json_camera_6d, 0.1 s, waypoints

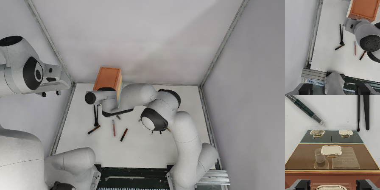R -284 9 1195, 3 -3 100, -100 -9 3, 54. L -410 -7 728, -2 56 83, 98 -13 11, 51. Camera 1181, 2 -56 -83
{"right": {"position": [-0.284, 0.009, 1.195], "rotation": [-0.086, 0.996, 0.037, -0.996, -0.088, 0.030], "gripper": 0.054}, "left": {"position": [-0.410, -0.007, 0.728], "rotation": [-0.172, -0.815, 0.553, 0.985, -0.131, 0.114], "gripper": 0.051}}

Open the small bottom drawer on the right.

{"right": {"position": [-0.259, 0.074, 1.219], "rotation": [-0.099, 0.994, 0.045, -0.994, -0.101, 0.035], "gripper": 0.056}, "left": {"position": [-0.410, -0.007, 0.729], "rotation": [-0.172, -0.817, 0.550, 0.985, -0.130, 0.114], "gripper": 0.052}}
